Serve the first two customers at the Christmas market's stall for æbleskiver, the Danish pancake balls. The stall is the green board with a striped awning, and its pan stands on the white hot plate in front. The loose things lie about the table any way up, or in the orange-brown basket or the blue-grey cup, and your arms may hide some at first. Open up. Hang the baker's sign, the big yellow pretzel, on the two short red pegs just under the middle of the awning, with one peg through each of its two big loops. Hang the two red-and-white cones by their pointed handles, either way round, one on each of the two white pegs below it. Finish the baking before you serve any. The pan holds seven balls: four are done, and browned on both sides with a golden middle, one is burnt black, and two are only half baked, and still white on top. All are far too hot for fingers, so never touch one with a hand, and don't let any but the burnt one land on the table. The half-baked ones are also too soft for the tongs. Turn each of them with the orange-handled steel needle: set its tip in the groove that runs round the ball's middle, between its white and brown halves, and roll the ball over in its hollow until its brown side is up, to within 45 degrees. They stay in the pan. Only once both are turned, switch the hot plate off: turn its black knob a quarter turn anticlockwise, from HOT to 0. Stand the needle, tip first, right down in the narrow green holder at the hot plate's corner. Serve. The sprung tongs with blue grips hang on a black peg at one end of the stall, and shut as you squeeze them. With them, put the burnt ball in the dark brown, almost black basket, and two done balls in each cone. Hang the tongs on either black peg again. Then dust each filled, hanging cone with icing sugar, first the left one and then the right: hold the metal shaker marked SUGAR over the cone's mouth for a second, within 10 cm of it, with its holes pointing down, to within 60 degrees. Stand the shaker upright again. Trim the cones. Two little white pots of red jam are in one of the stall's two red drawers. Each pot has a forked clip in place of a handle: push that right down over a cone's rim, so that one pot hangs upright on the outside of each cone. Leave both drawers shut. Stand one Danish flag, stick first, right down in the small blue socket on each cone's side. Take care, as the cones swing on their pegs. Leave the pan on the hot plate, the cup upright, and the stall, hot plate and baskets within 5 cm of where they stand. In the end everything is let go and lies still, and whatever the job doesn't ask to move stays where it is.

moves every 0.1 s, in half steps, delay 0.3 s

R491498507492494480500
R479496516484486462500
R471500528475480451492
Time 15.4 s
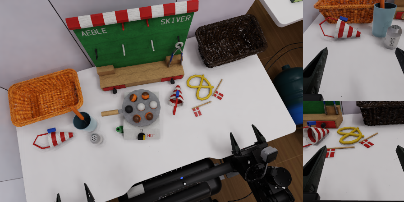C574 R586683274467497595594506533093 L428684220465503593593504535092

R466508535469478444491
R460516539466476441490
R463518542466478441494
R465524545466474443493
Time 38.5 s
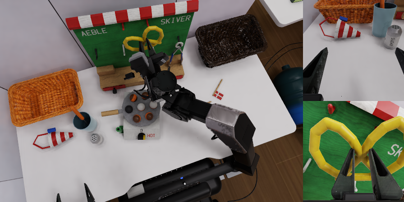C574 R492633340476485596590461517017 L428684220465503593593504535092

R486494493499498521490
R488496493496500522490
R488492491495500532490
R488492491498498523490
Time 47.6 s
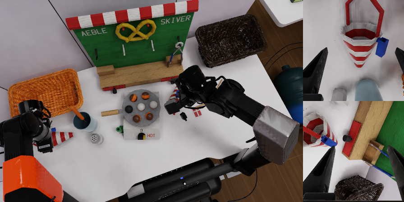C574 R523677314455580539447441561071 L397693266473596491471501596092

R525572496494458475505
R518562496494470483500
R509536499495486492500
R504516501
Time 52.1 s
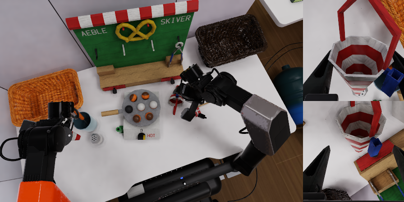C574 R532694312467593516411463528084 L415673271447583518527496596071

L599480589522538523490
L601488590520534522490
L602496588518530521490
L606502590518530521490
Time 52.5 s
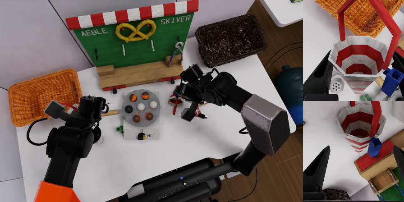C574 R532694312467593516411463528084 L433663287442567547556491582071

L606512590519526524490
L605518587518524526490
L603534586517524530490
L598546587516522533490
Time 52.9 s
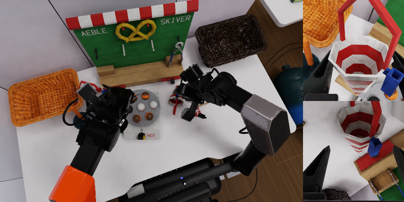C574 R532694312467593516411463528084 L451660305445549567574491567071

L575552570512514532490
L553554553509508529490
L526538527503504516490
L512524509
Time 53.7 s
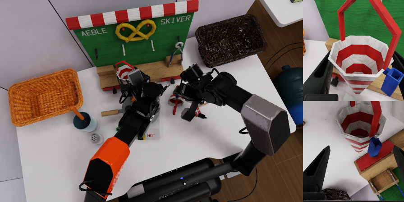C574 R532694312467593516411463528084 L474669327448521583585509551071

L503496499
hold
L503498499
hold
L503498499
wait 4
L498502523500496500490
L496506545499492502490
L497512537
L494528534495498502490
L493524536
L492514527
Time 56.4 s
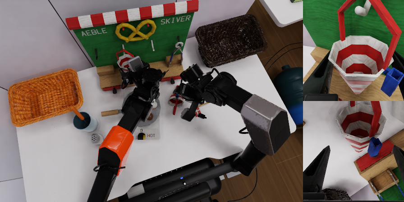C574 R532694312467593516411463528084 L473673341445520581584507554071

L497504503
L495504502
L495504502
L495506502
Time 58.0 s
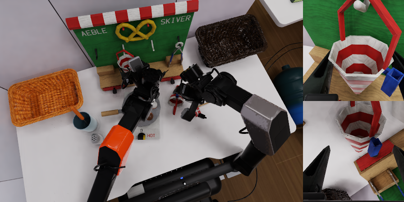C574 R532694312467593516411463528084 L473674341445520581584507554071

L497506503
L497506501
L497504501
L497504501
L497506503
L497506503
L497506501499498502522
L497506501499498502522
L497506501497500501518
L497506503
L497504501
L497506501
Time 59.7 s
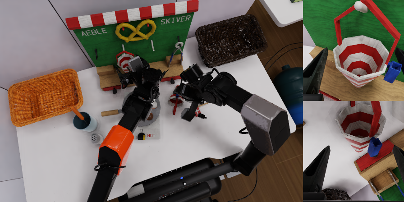C574 R532694312467593516411463528084 L473674341445520581583508555092

L546476438
L536476449
L517486472
L503496491
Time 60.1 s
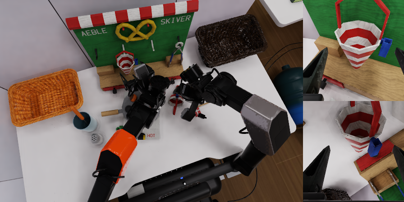C574 R532694312467593516411463528084 L479673332444520581583509555092

hold
L497504501
L497504501
L497504501
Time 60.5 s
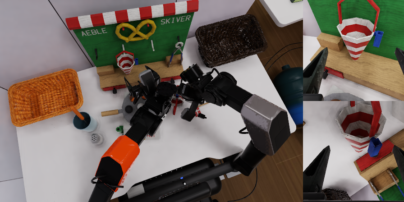C574 R532694312467593516411463528084 L483670328445520581584508554092

L496504501
L496504501
L497504501
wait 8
R492520504
R485538505
R486548503
R492532499
R492526499
R491524501
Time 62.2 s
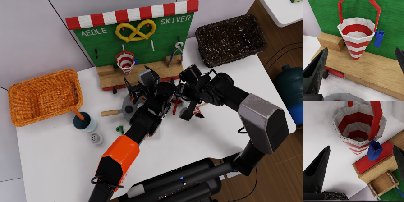C574 R531698313466592517412462528084 L482671328445520581583508554092

R492522499
R492522497
R494514498
R496514499
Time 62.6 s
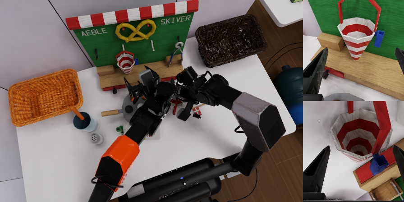C574 R529703314466593516412463528084 L482671328445520581583508554092

R496514501
R494516500
R494516500
R496512499
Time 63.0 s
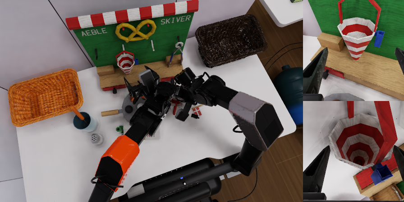C574 R528705314466593516412463528084 L482671328445520581583508554092

R498506499
R499502497498502499460
R499502497500502500460
R499500497500500500460
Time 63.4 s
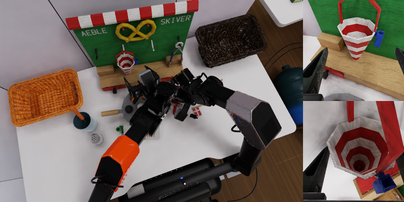C574 R527707314466593515411463528084 L482671328445520581583508554092

R499500497500500500460
R498500499500500500460
R498500499500500500460
hold
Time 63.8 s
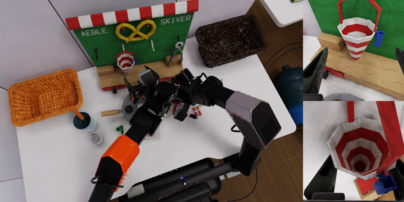C574 R527707314466593516412463529058 L482671328445520581583508554092

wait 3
R501482498 L464508476493498495493
R501464498 L430514453484498490493
R497434503501506504490 L397496433479498486486
R494414506499510508490 L383468423483498483489
R483424511498528518490 L381452416483498481484
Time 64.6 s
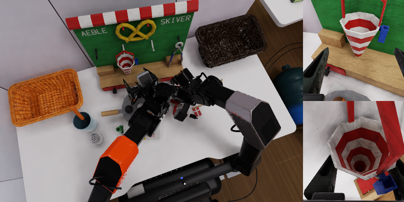C574 R527706314467593514411464529058 L479674325446525580584509554087

R475444516492544527490 L383448413482498481489
R471464515489550530490 L388450410482500481484
R470472519488552532490 L391454409482500479489
R470478517488552534490 L392466405479500475477
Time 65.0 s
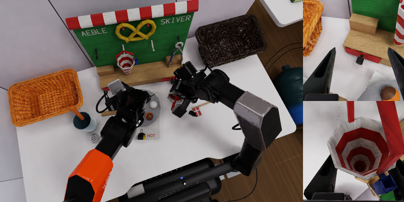C574 R525694315462591517420459544058 L459674311450544574585509552068

R471478515485550535490 L391478403478500473481
R474474514483548536490 L411492423482498479490
R473472516483546536490 L431504443489496483500
R475472516481546536490 L466504471495500492500
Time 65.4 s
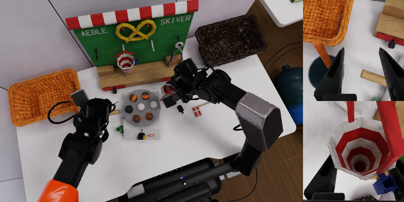C574 R520690318452584525450451571058 L441670296459561567587505549047

R474472518480546537490 L484502486
R474472518477544539490
R475470516477540540490
R474468518474540542490
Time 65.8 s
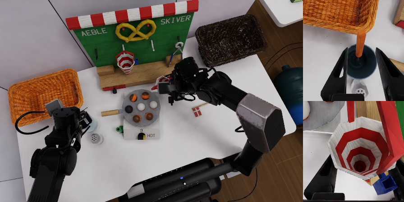C574 R513685322441573534499457590058 L427670285466572560587499549037

R476466519474538542490
R477466522474536542490
R477466522472536543490
R483470517477526534490
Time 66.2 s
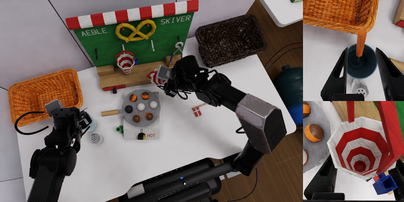C574 R507680326432562541537481591058 L427670285466572560587499549037

R486478514484518526490
R495488509493510514490
R501496504
hold
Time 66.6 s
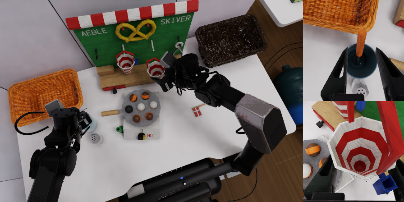C574 R503673329427550546558511581058 L428670285466572560587499549037

R504496501
R504496501
R504498501
R501498503
hold
R503498503
R504496501
R504496501
R502496501
R501496503
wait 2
R502496501
R504496501
hold
R498504523
R494508545
R496510539
R497518533
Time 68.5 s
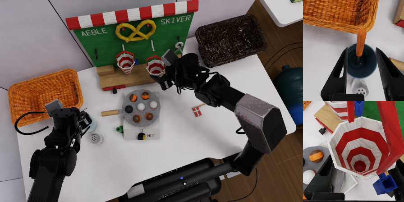C574 R502672330426548547559515579058 L428670285467572560587499549037

R495514530
R496506524
R498510523
R496510522
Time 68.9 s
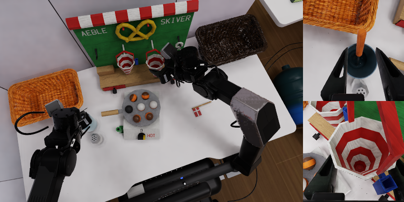C574 R502673336426548547560515579058 L428670285467572560587499549037

R496510522
R498516516
R498518510
R499514508
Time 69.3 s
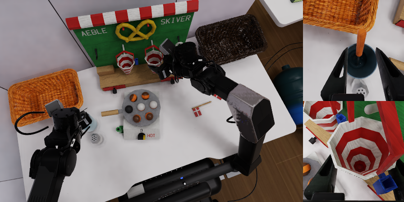C574 R500673340426547547560515579058 L428670285467572560587499549037

R502514507
R502516507
R502516507
R501510504
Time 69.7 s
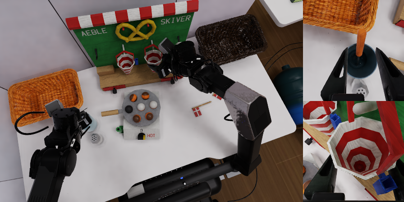C574 R500676343426548547560515579058 L428670285467572560587499549037

R501504503
hold
hold
hold
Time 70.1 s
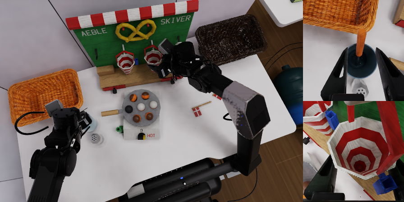C574 R500678344426548547560515579058 L428670285467572560587499549037

R502500501501500498530
R502498501500500500530
R500498500500500500524
R502500501500500500505
hold
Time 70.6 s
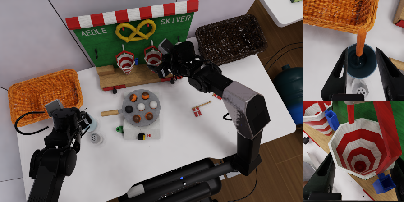C574 R500678344426548547560515579072 L428670285467572560587499549037

hold
hold
R511492493
R522486487
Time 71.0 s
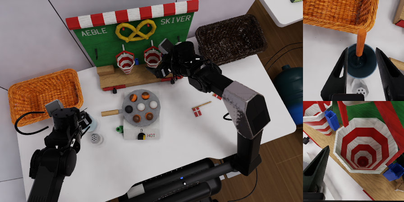C574 R500678344426548547560515579086 L428670285467572560587499549037

R544470473
R561450462
R559446462
R548448467
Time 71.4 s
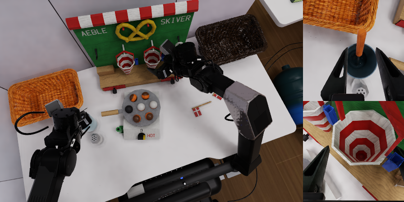C574 R503679342426549546560515579086 L428670285467572560587499549037

R526468480
R512482491
R503496497
hold
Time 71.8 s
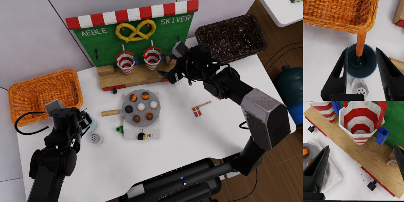C574 R512671336426548547560515579086 L428670285467572560587499549037

hold
hold
hold
L496518511502500501500
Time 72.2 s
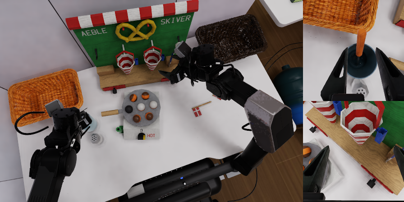C574 R513670336426548547560515579086 L428670285467572560587499549037

L492530521504502501500
L491536520
L490528511
L491524512
L491520514500500500500
L491520514
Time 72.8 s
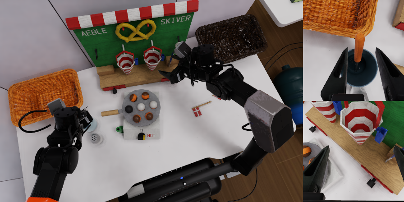C574 R513670336426548547560515579086 L427674287467571563588499548037

L492518510
L493516508
L492516510
L492516510
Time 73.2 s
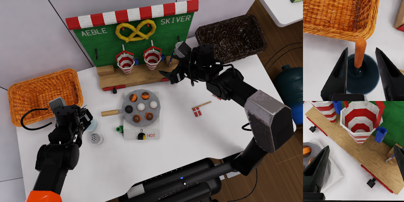C574 R513670336426548547560515579086 L426677290467570563588498547037

L492516510
L494512504
L495506502
L497504501500500500463
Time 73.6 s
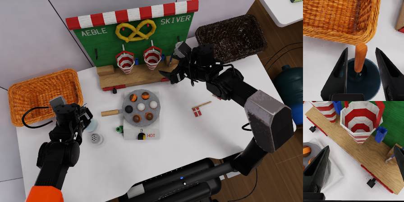C574 R513670336426548547560515579086 L425679291467570563588498547037

L497502501500500500463
L497504501500500500479
L497502501500500500488
L496502501500500500488
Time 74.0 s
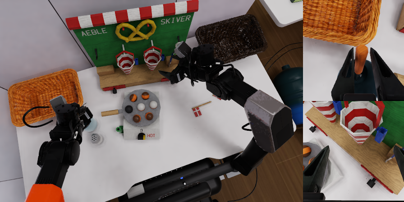C574 R513670336426548547560515579086 L425680292467570563588498547017

L496502499500500500488
L496504499
L498504499
L496504499
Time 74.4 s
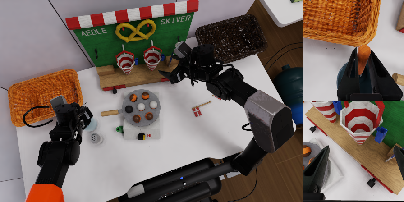C574 R513670336426548547560515579086 L425680292468570564588498547013

L496502499
L496504499
L498504499
L498504499
L496504499
hold
L498504499
L498504499
L496502499
L498502499
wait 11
R503518475486504510500 L498482499
R505536451470508519500 L498462499
R508548431458512521500 L499428502
R508542424457512525500 L501404504
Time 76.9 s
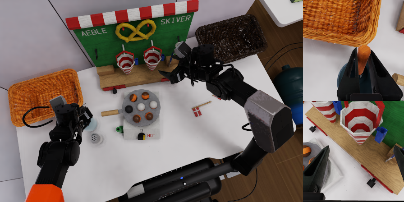C574 R513671335426548547560517578086 L425680292468570563588499547013

R508542420456510527500 L502392505
R510546421455512524500 L502392505
R507546422453510523500 L516404514512498491490
R505544421453510523500 L529416525519494483490
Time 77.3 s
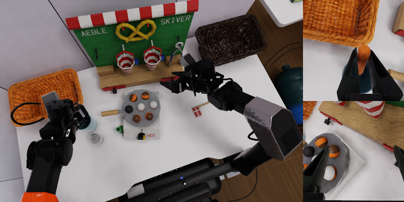C574 R514680325422549540562545565086 L424670291467572562588499547013

R507536439464508517500 L563468525525490467490
R505528451474504512500 L592512523532486452490
R502510477486502508500 L606538502526488446490
R500504489 L606532490525488443490
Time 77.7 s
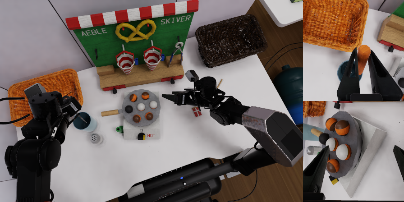C574 R516690309417547530555575536086 L427650294471568568585486551013

R496496499 L599532498521488442490
L595544507516488440490
L560570535512492449490
L531594556508496460490
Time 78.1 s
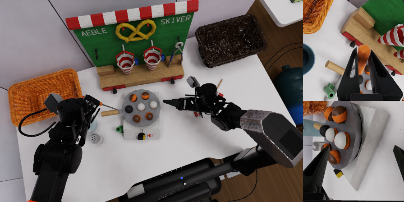C574 R516693304415545527552580529086 L446657297487563577563445555013

L505582540501496479490
L498564516498498495490
L501532504
L501516503
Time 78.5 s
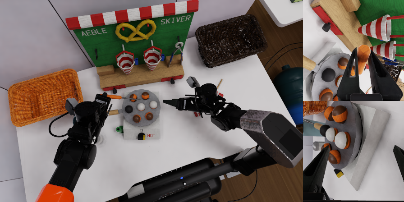C574 R516693304415545527552581529086 L457667304503556583539423551013

L502506501
hold
L503496499
L503494499
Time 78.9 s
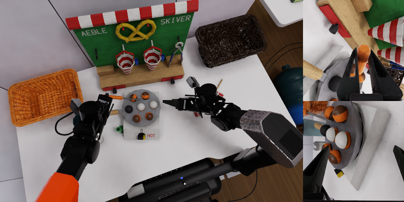C574 R516693304415545527552581528086 L457677306503557582537423552013

L503496499
L503496499
L502494501
L502494501
L503494499
L503496499
L502494501
L502494501
L503494499
L503494499
L502494501
L502494501
L503494499
L503496499
L503496499
L502494501
L502494501
L503494499
L503494499
L502494501
L502494501
L502502494
L502510488
L504508484
L505496487
L504492489
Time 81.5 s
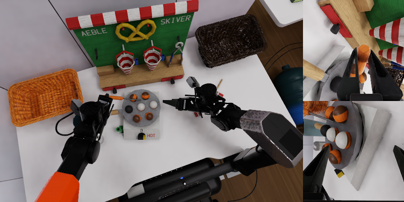C574 R516693304415545527552581529086 L456679306503558582537423553013

L505492491
L505492493
L505492493
L504490495
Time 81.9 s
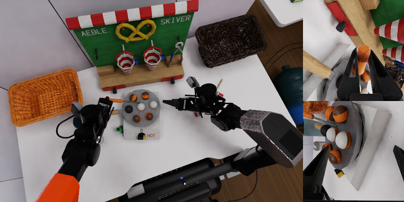C574 R516693304415545527552581529086 L456680304503558581536424553013

L506490496
L506486496
L506482496
L505482493
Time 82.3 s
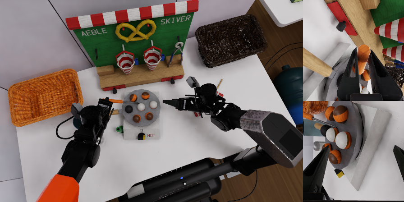C574 R516693304415545527552581529086 L456680303503558581536423553013

L506480494
L506480494
L506482494
L507484492
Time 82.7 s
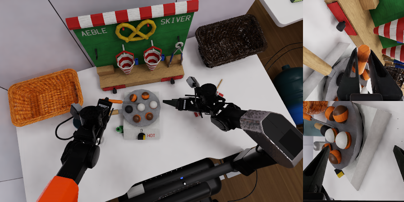C574 R516693304415545527552581529086 L456679302503558581536424553013

L505484491
L505482491
L505480493
L506480496
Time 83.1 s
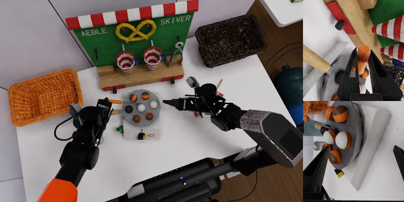C574 R516693304415545527552581529086 L456677302503558581536424553013

L505480498
L504486501
L505488504500500500490
L503496503
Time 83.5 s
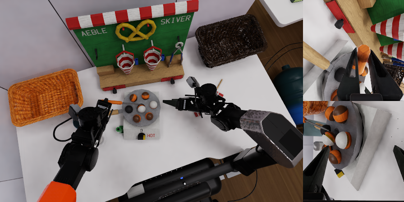C574 R516693304415545527552581529086 L456676301503559581537424554013

L502500505
L501506503
L502504501
hold
